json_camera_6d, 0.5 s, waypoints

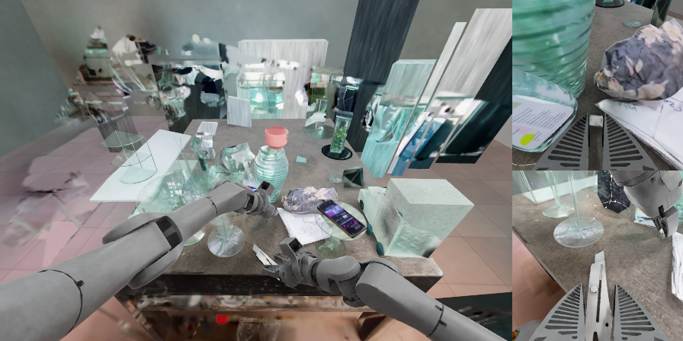R 54 331 742, -46 27 85, 75 -39 53, 52. L 77 184 940, 38 30 87, 82 33 -47, 23. Base. Camera 725, -1 -81 -59
{"right": {"position": [0.054, 0.331, 0.742], "rotation": [-0.471, -0.882, 0.024, 0.754, -0.388, 0.530], "gripper": 0.052}, "left": {"position": [0.077, 0.184, 0.940], "rotation": [0.427, -0.896, 0.119, 0.819, 0.328, -0.470], "gripper": 0.023}, "base": [0.000, 0.000, 0.000]}

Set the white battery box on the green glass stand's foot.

{"right": {"position": [0.060, 0.317, 0.733], "rotation": [-0.468, -0.884, 0.013, 0.755, -0.392, 0.525], "gripper": 0.055}, "left": {"position": [0.075, 0.173, 0.925], "rotation": [0.422, -0.899, 0.113, 0.822, 0.327, -0.466], "gripper": 0.000}, "base": [0.000, 0.000, 0.000]}
